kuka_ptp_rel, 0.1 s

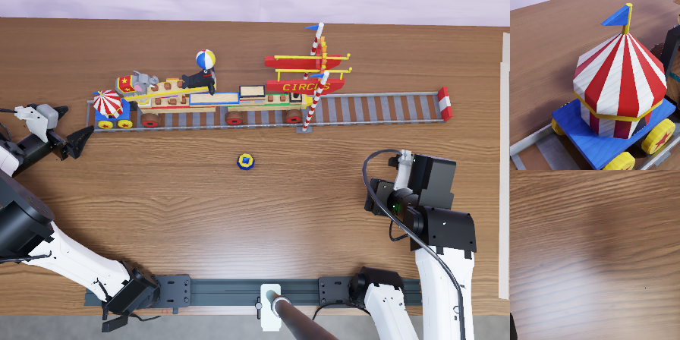R joints -9 52 46 -59 0 1, 208 -281 170, 43 -6 -90, -16 -99 -1, 70. L joints 44 122 74 -22 68 68, 401 436 102, 75 -56 -34, -59 -80 2, 88. Camera 40 21 912, 28 -2 -96, 0 -100 2

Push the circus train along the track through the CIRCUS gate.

R: PTP_REL {A1 -0.07, A2 -0.04, A3 0.00, A4 -0.02, A5 -0.03, A6 -0.07}
R: GRIP(69.7)
L: PTP_REL {A1 -0.37, A2 0.54, A3 0.43, A4 0.00, A5 0.21, A6 0.25}
L: GRIP(88.5)
